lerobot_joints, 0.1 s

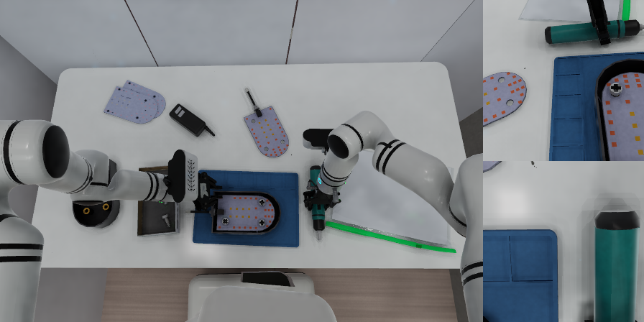R joints 63 97 -154 -51 92 69 37, 284 -174 16, -23 0 -97, 1 -100 0, 32. L joints -88 -88 52 -84 90 43 -359, 305 89 74, 12 -57 -82, -99 -6 -11, 16. Camera 157 -2 852, 28 4 -96, 2 -100 -3
{"right_j1.pos": 63.1, "right_j2.pos": 97.2, "right_j3.pos": -154.5, "right_j4.pos": -50.8, "right_j5.pos": 91.9, "right_j6.pos": 68.6, "right_j7.pos": 37.5, "right_grip.pos": 51, "left_j1.pos": -88.2, "left_j2.pos": -87.5, "left_j3.pos": 52.4, "left_j4.pos": -84.1, "left_j5.pos": 90.1, "left_j6.pos": 43.2, "left_j7.pos": -359.4, "left_grip.pos": 26}

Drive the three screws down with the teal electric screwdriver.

{"right_j1.pos": 63.1, "right_j2.pos": 97.2, "right_j3.pos": -154.5, "right_j4.pos": -51.0, "right_j5.pos": 91.9, "right_j6.pos": 68.6, "right_j7.pos": 37.5, "right_grip.pos": 0, "left_j1.pos": -88.2, "left_j2.pos": -87.5, "left_j3.pos": 52.4, "left_j4.pos": -84.1, "left_j5.pos": 90.1, "left_j6.pos": 43.2, "left_j7.pos": -359.4, "left_grip.pos": 25}
